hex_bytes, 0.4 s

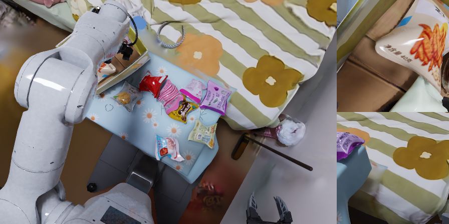R 338 794 -266, 9 58 81, 99 1 -12, 79. L -219 864 270, -22 97 -5, -94 -20 29, 78. Camera 1039, 0 100 5, 100 0 0

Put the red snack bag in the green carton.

80080080080080080000084949172F8468052F3017
